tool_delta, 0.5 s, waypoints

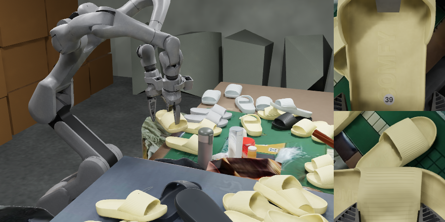R 30 660 1733, 3 92 38, 44 33 -83, 70. L -17 705 1861, 25 96 -11, -90 19 -40, 103. Camera 879, 0 34 94, 100 0 0

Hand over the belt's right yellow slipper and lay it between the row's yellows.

R500500501500500498494 L500499500500499499474
